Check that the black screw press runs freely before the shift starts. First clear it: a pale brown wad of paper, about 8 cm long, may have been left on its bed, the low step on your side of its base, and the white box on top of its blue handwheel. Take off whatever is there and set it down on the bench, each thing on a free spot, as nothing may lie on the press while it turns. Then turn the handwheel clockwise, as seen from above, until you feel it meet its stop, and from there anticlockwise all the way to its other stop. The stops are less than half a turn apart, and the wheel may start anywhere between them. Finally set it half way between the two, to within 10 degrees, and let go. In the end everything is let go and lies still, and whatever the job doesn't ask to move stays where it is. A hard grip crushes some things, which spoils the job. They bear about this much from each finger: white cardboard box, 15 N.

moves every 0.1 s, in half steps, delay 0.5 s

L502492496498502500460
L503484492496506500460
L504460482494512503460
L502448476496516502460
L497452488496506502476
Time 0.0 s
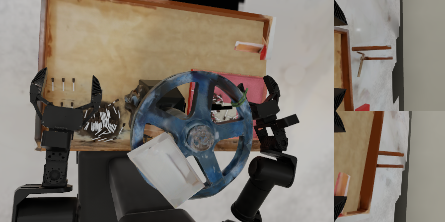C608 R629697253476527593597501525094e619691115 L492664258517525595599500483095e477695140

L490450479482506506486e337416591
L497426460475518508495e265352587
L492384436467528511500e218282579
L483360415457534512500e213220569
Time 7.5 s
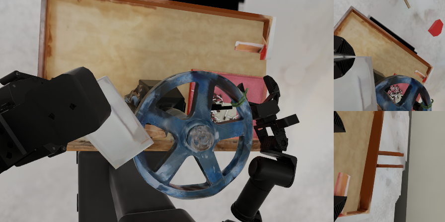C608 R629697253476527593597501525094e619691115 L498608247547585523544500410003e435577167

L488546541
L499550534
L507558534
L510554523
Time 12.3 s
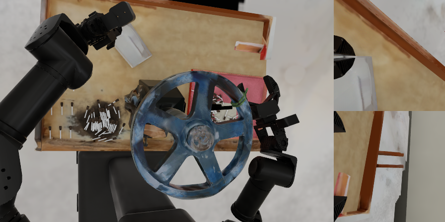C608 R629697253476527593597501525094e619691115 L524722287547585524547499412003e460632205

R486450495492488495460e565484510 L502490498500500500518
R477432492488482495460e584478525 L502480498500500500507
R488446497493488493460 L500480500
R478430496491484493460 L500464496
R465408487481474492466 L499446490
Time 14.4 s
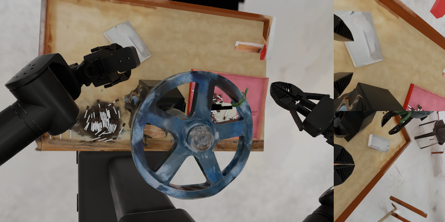C608 R607641244444567549567501574000e671634160 L528703258557580518530500405053e437624191

R469434491493480487500 L510496425499514494500
R482460496497490490500 L504498453500508496500
R473472494497490490500 L506498453500508496500
R459472488493484489500 L507498439501512494500
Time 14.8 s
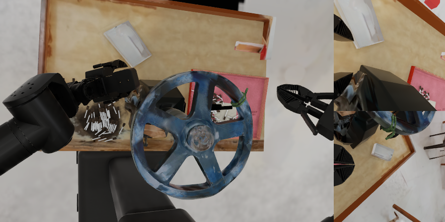C608 R604630242445574538558501581000e670617165 L529703247560578514523500403053e432626186

R449466486495480486500 L510498425499514494500
R469478493497490492500 L506500453500508498500
R463490491497490490500e477456508 L508498455500508498500
R444496485495486488500e467448515 L509496443500510496500
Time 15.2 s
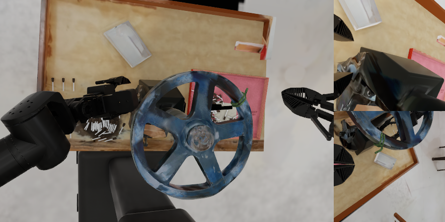C608 R598621240447579529549501587000e666604170 L531702235564576510515500401053e428627181

R438494483497484486500 L508496435499510494500e483512469
R461494489499490492500 L506498455500506496500e488512477
R469498493499492494500 L505498465500504498500
R469500493497494494500 L505498469502504498500
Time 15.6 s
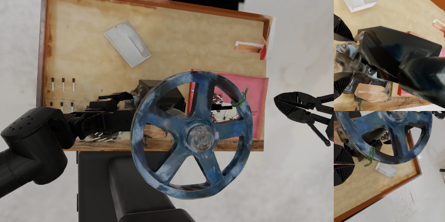C608 R589616237450584520539501592000e661595174 L532701224567574505507500400053e425627176

R469500491497492494500e478464500 L504498472500504498500
R475498492498494496500e483462491 L504498476
R484496499500498496500 L502498482500504498500
R486500499500498496500 L503500486
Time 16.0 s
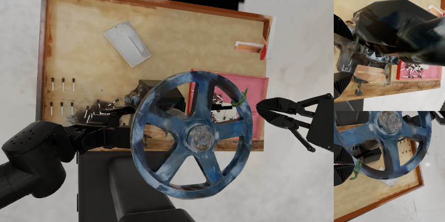C608 R580616234454588515531500595000e655588177 L534701214569572501502500400053e422629172

R486500497500496496500 L501502486
R486500497e489474489 L503500486
R486498497500496498500e491470485 L501500486500502500500
R492496501 L501500486
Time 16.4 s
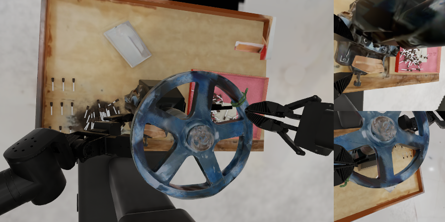C608 R575616233457589512527501596000e651583177 L535700210570571499499500400053e422629170

R494500499 L499500492
hold
hold
hold
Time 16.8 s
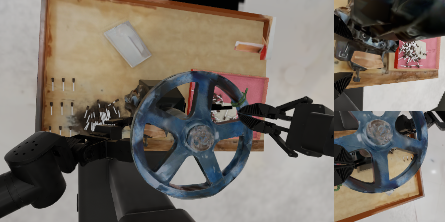C608 R571616232458590510524500597000e649580177 L535700207570571498497500400053e421629169

L510510499
L522520498
L536536497500502498500
L542546498
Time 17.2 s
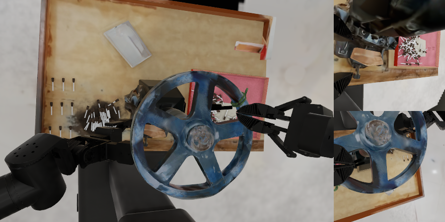C608 R571616232459590510524500597000e648578177 L535700206570571498497500400053e422629170

L540544495
L536538495
L526528498
L518520498
L508510501500500500462
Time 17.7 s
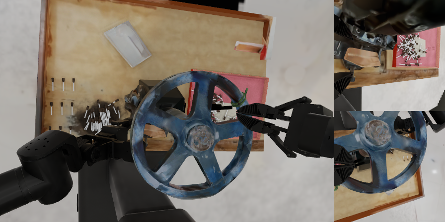C608 R571616232459590510524500597000e648578177 L542706206571570498497501400053e425632175

L502502502500500500463
L500500502500500500471
L500500502500500500487
L500500502500500502487
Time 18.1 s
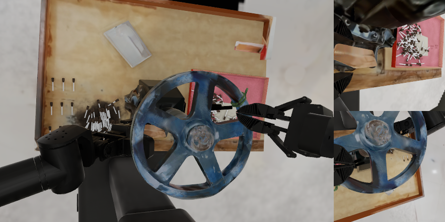C608 R571616232459590510524500597000e648578177 L547712205571570498496500400053e429636180

L500500502500500502487
L494492503
L490482501
L468460501
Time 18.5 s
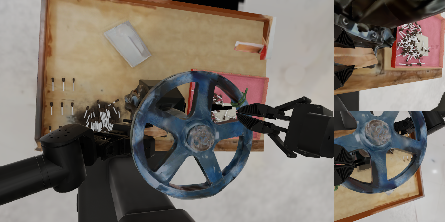C608 R571616232459590510524500597000e648578177 L548712205571570498496500400029e430636181

L448444503
L450450506
L462462505
L480480502
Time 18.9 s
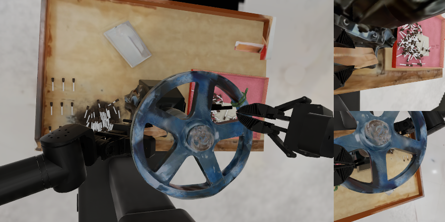C608 R571616232459590510524500597000e648578177 L547711205570571498496500400029e428635179

L494492503e495506488
Le500508496
hold
hold
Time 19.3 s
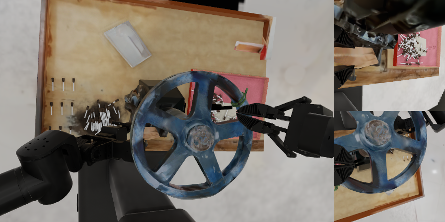C608 R571616232459590510524500597000e648578177 L537702205571571497496499400029e423631172

hold
L488500503
L476500506
L455500514
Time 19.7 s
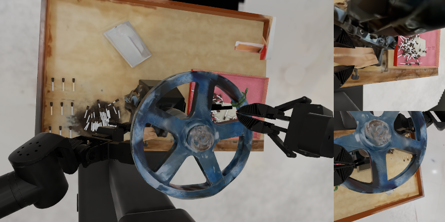C608 R571616232459590510524500597000e648578177 L537701206571571498496500400029e421630170

L437498520
L453500518
L456502526
L446502531
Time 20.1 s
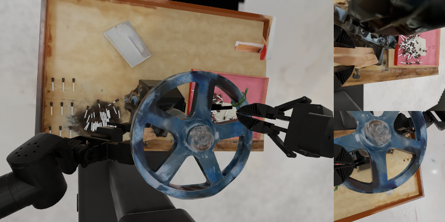C608 R571616232459590510524500597000e648578177 L534701206571571497496500400029e420630167

L441506539
L454508548
L461512560
L469514559
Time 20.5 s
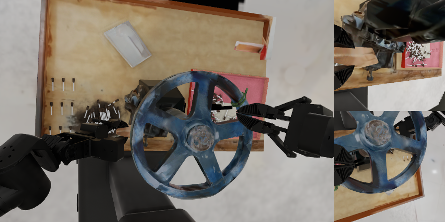C608 R571616232459590510524500597000e648578177 L525700209571570497495500400029e418628161

L481516562
L490518569
L492518573
L492514551e517520529
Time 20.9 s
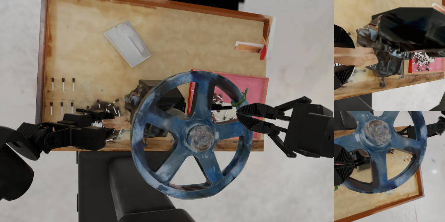C608 R571616232459590510524500597000e648578177 L515702218571571497496500400029e417628160

L494514549e518524527
L495520561
L494520573
L494514551
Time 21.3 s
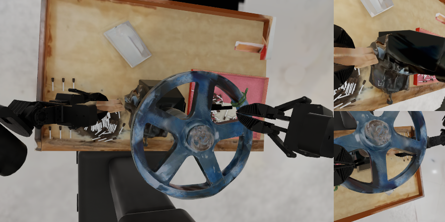C608 R571616232459590510524500597000e648578177 L512705231571571497496500400029e421631167

L494524545
L496534549
L496536547
L496524528
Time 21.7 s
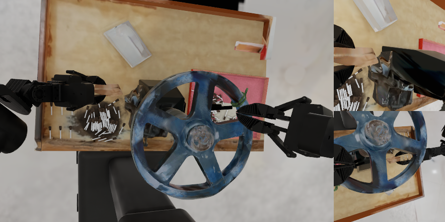C608 R571616232459590510524500597000e648578177 L511708243571571497496500400029e425634175

L496524518
L497526516
L499526514
L499522510
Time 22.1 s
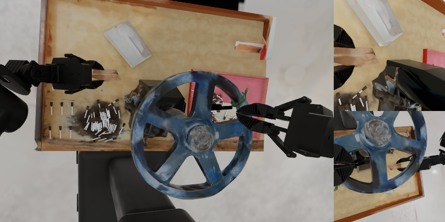C608 R571616232459590510524500597000e648578177 L510713251571571497496500400029e430637181

L499518508
L498512504
L500512500
L500516498
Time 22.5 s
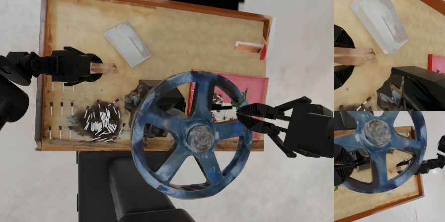C608 R571616232459590510524500597000e648578177 L510718256571571498496501400029e434640184

L500518498
L500518500
L500512500
L500506500
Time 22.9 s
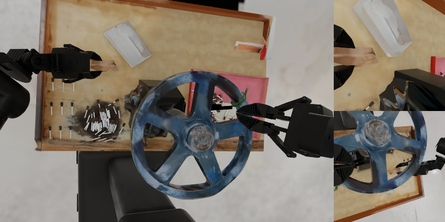C608 R571616232459590510524500597000e648578177 L510720257571571498497500400029e436642185

hold
hold
L502502500500500500528
L502500500500500500527
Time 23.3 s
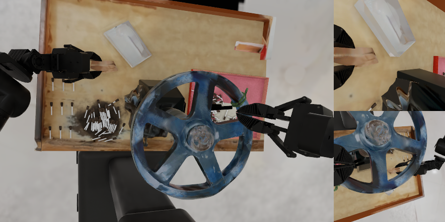C608 R571616232459590510524500597000e648578177 L510723257571571498496500400029e436643186

L492492501500500500522
L484482501500500500509
L466458503
L454440504
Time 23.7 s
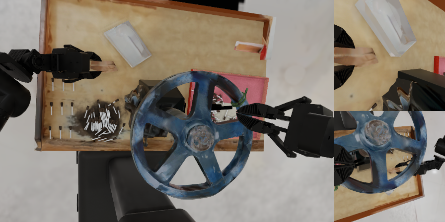C608 R571616232459590510524500597000e648578177 L510723257571571498496500400032e436643186

L446432507
L448432505
L462448505
L476464504
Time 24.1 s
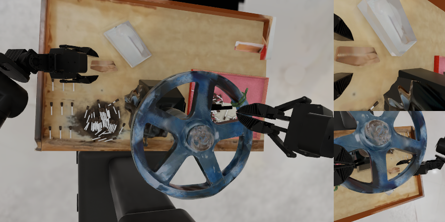C608 R571616232459590510524500597000e648578177 L506720256570571497496500400054e434641184

L490484501
L496492502
hold
L502496500
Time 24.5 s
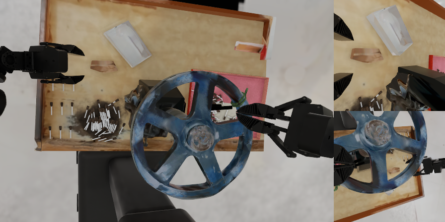C608 R571616232459590510524500597000e648578177 L496708257570571498496500400055e430637181

L502496500
L502496500
hold
hold
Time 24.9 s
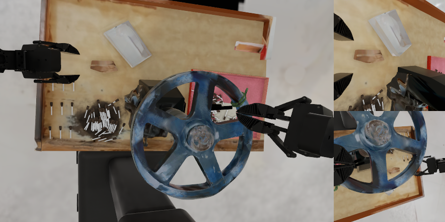C608 R571616232459590510524500597000e648578177 L495706257570571498496500400055e429635180

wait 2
R496506502
R492514505
R492518503
R492516503e495486492
R492516503500498498500e493480489
R497514506
R492516505
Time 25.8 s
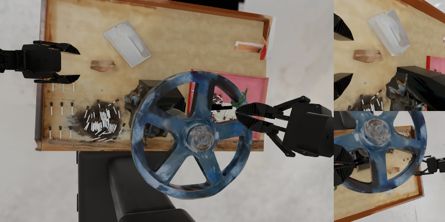C608 R570617232459590510524500597000e648578177 L495706257571571498496500400055e429635180

R492518503
R492518501e498492496
R490518501e495488492
R494518503
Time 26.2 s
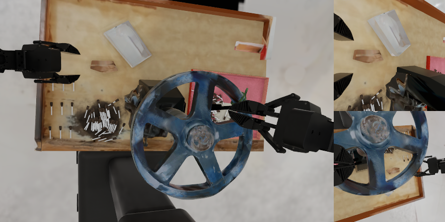C608 R568621233459591510524500597000e647577177 L495706257571571498496500400055e429635180

R494518501
R494518497
R495520494
R497516494e501494492
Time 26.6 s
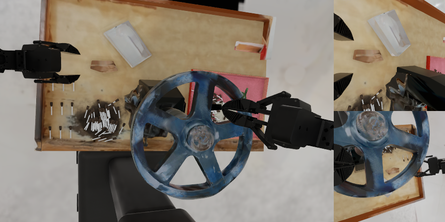C608 R566624234459591510524500597000e646577177 L495706257571571498496500400055e429635180

R503508490e507490485
R513502489
R515498485
R514502481
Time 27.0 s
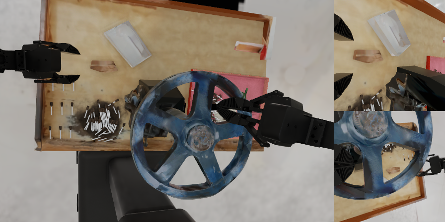C608 R565628234459591510524500597000e646577177 L495706257571571498496500400055e429635180

R512502477
R510502477
R510502477e510490479
R510502477e510488477
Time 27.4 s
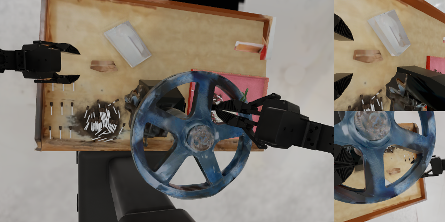C608 R566629232459591510524500597000e648576175 L495706257571571498496500400055e429635180

R510502477
R508502477
R506504475
R506502475
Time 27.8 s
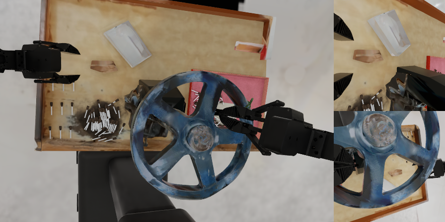C608 R568629229459591510524500597000e650577172 L495706257571571498496500400055e429635180

R504502476
R502502476
R502502476e504490480
R502500474e504488478
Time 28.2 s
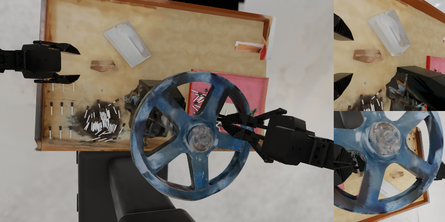C608 R570629225459591511524500597000e652576169 L495706257571571498496500400055e429635180

R502500476
R500502476
R498502474
R498502472
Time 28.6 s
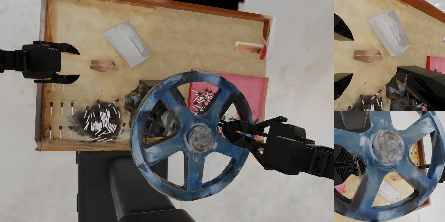C608 R570629221459591510524500597000e653575167 L495706257571571498496500400055e429635180

R496502472
R494502472
R494502472e498486482
R494502472e498486480
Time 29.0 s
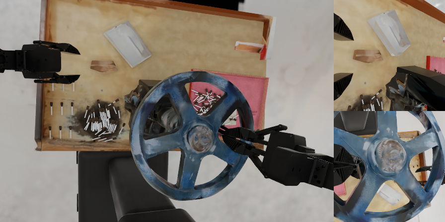C608 R570629218459591511524499597000e654574164 L495706257571571498496500400055e429635180

R492502475
R488502477
R488502477
R488502475
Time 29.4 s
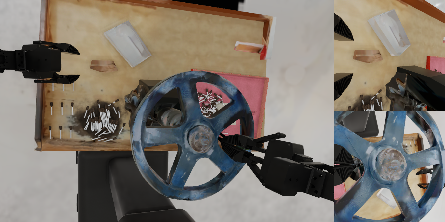C608 R569629214459591511524499597000e654573163 L495706257571571498496500400055e429635180

R486502477
R484502479
R484502479
R486500481
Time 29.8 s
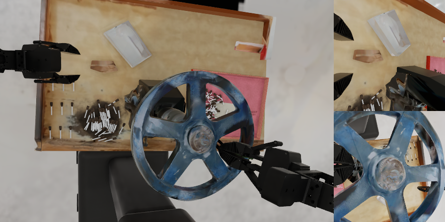C608 R568629210459591511524500597000e654571160 L495706257571571498496500400055e429635180

R486500481
R484500483
R482500483
R485500487
